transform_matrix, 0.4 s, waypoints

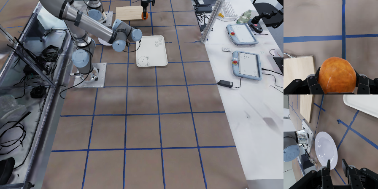R 276 -96 140, -44 62 -65, 35 -55 -76, 28. L 475 277 87, 0 -1 -100, -3 -100 1, 62. Camera 445 -1095 1003, -1 47 -88, 100 -1 -2
right matrix: 0.826 0.352 -0.440 0.276 0.563 -0.546 0.620 -0.096 -0.022 -0.760 -0.650 0.140; gripper: 0.028
left matrix: 0.999 -0.033 -0.002 0.475 -0.033 -0.999 -0.006 0.277 -0.002 0.006 -1.000 0.087; gripper: 0.062

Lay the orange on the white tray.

right matrix: 0.792 0.345 -0.503 0.254 0.610 -0.465 0.642 -0.082 -0.012 -0.815 -0.579 0.106; gripper: 0.027
left matrix: 0.999 -0.033 -0.004 0.535 -0.033 -0.999 -0.006 0.113 -0.004 0.006 -1.000 0.094; gripper: 0.022
